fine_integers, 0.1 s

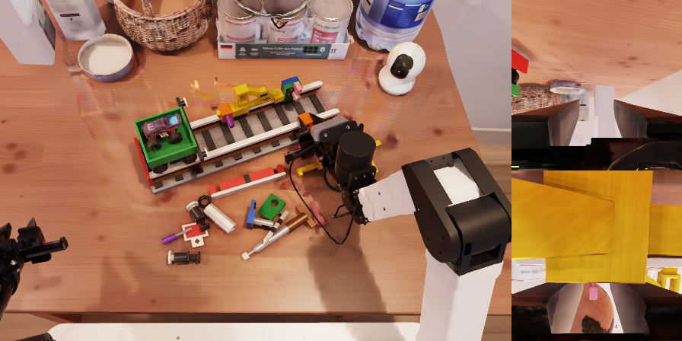R 486 -121 53, 88 40 -26, -42 91 -2, 24. L 205 350 151, 79 20 -58, -25 97 0, 35. Camera 3 -4 784, 45 -2 -90, 2 -100 3
48640,-12106,5326,-4127,17988,2797,2362,20522,34973,15076,-2780,21788,1384,3470

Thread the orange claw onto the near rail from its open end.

47434,-9337,5415,-3973,17975,2834,1124,20511,34979,15058,-2785,21797,1389,3421
